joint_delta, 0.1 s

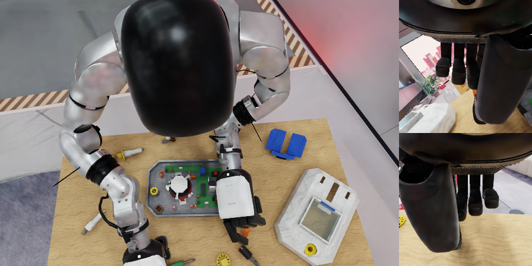R joints -66 -49 36 -2 -39 35 16, 354 -87 195, -5 24 -97, 99 17 -1, 39, tips 5 81 206, -10 173 199, -14 78 131, -32 80 122, -51 87 115. L joints -47 26 -64 8 100 74 -9, 278 126 216, 33 14 -93, -89 38 -26, 65, tips -52 -75 189, -71 -194 183, -50 -79 119, -66 -79 108, -83 -84 96. Camera 295 -6 895, -39 5 -92, 13 99 0

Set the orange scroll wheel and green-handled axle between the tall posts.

R496516506532500486484492t500502501i500498500m500500500r500500500 L496477510536458495550508t500500500i500500500r500500500l500500500
